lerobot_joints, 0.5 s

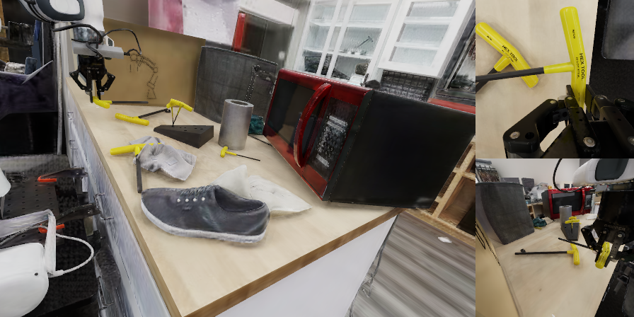R joints -32 -42 83 -145 50 127 -78, 295 322 72, 5 -4 -100, -100 0 -5, 19. Camera 136 -652 294, 62 69 -37, 78 -59 19
{"j1.pos": -32.2, "j2.pos": -42.1, "j3.pos": 83.3, "j4.pos": -145.2, "j5.pos": 50.1, "j6.pos": 127.1, "j7.pos": -78.2, "grip.pos": 22}

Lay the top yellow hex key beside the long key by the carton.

{"j1.pos": -52.4, "j2.pos": -37.5, "j3.pos": 105.2, "j4.pos": -133.9, "j5.pos": 49.6, "j6.pos": 132.2, "j7.pos": -77.7, "grip.pos": 0}
